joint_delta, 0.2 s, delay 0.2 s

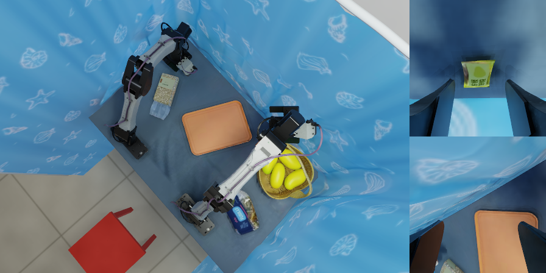R joints 4 115 127 -60 -1 46, 501 -168 279, 66 6 -74, -48 -73 -49, 86. L joints 17 132 105 -64 0 104, 416 397 23, -3 0 -100, -100 -5 3, 58. Camera 137 -149 1356, 10 11 -99, 74 -67 0

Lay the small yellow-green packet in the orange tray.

R500500500500500500501 L502512471552502500501
